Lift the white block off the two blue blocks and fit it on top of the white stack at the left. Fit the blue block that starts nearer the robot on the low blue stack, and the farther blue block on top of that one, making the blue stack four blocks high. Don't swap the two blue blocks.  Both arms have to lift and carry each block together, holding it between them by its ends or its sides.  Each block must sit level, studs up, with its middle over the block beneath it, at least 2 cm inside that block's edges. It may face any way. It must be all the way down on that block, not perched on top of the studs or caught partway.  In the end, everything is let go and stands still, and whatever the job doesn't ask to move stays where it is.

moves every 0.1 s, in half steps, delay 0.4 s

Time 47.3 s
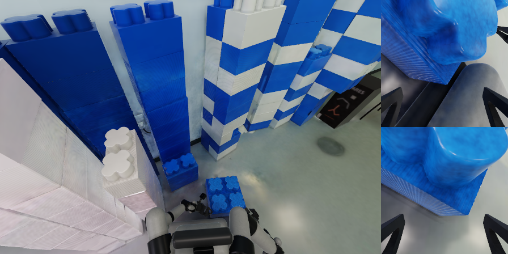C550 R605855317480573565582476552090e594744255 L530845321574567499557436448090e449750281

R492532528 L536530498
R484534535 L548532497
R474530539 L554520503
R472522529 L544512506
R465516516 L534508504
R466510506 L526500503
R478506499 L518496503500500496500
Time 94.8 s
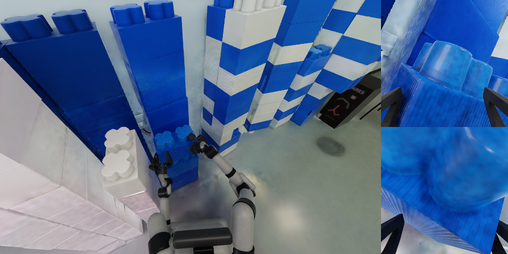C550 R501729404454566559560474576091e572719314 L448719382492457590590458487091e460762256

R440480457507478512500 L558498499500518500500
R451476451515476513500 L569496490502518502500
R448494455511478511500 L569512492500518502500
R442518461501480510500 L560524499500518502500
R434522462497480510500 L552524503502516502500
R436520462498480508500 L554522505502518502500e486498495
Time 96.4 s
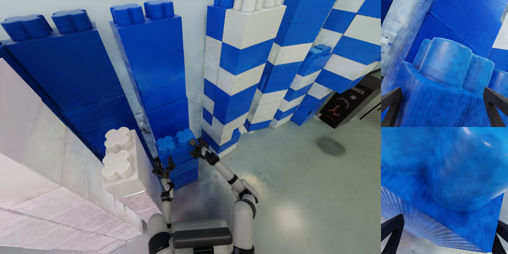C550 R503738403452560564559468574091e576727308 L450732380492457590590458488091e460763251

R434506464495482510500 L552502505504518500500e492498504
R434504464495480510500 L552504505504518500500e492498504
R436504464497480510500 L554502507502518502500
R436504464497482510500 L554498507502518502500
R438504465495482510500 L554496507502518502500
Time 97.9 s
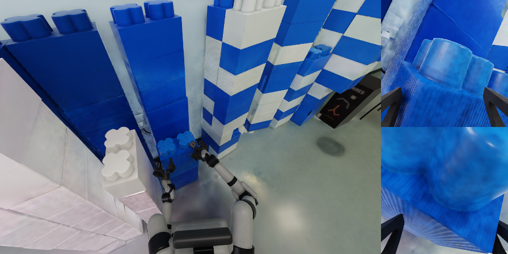C550 R503745403452560564559468574091e576729306 L451738380493457590590459487091e459763251

R477502487498492504500 L514504503500508498500
R488504493500496502500 L504506502500504498500
R494502498 L500508502
R500502500500498500500 L496510502498502498500
R508498500 L494506496
R512494501 L492506492
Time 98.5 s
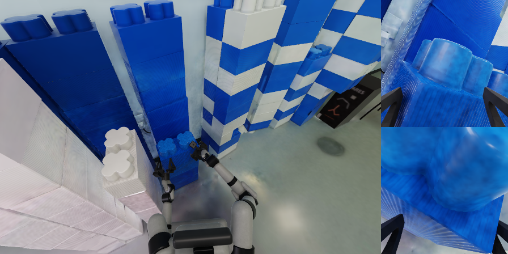C550 R503746403452560564559468574091e576729306 L451738380494456590590459486091e459763251

R523476491 L506518472
R533458484 L519524455
R523470487 L518520465
R519478487 L522518471
R519478483 L522512469
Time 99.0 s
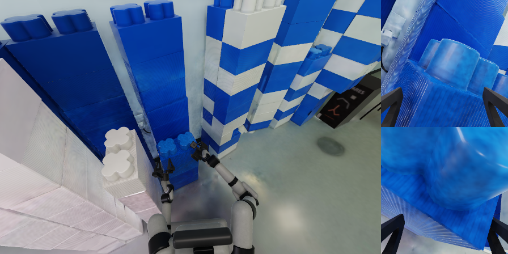C550 R505746402452561563558469575090e577729306 L449740379493457590590458487090e460763250

R523470485 L524514465
R514482493 L519516479
R508488492 L517506483
R509488490 L517504483
R512484493 L519508481e489496483
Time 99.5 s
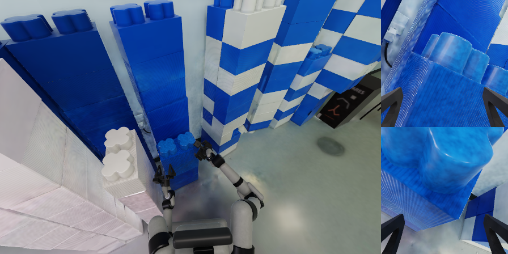C550 R511738399451560563558468575090e583727304 L451745371492457590590457488090e461762242

R508488492 L517508485e485496487
R506492492 L513506489
R504492494 L511506489
R506494494 L513506489
R504492494 L511504489
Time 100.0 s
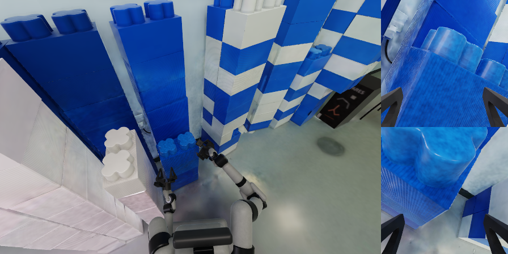C550 R514734398452560564558468575090e586725303 L453747366493457590590458487090e461762238

R504492494 L511504489
R502494494 L510502493
R500496496 L510500497e484498499
L510498499e484498501
L508500500
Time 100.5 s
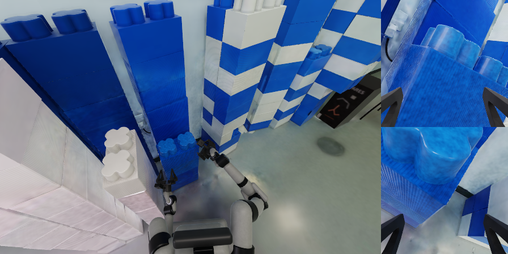C550 R516733397452560564558468575090e587725302 L454748364493457590590458487090e460761236

L508496500
L508496500
L504498500
hold
hold
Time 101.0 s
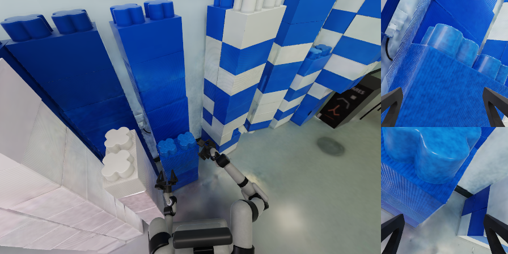C550 R516732397451560564558468575090e587725302 L454749363494457590590458487090e459761235

hold
hold
hold
hold
hold
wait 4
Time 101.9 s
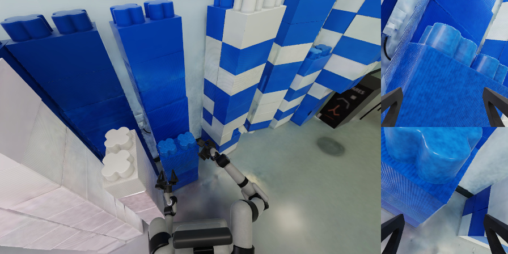C550 R516732396451560563558468575090e587725302 L455749363494457590590458486090e459761235

hold
hold
hold
hold
hold
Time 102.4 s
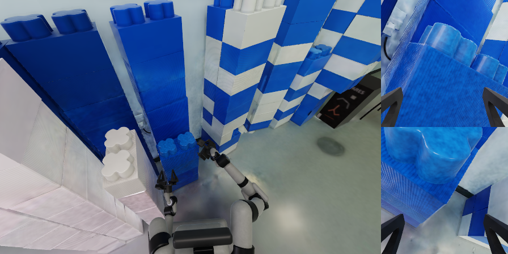C550 R516732396451560563558468575090e587725302 L455749363494457590590458486090e459761235

hold
hold
hold
hold
hold
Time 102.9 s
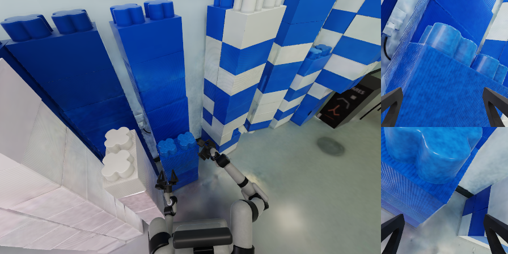C550 R516732396451560563558468575090e587725302 L455749363494457590590458486090e459761235

done
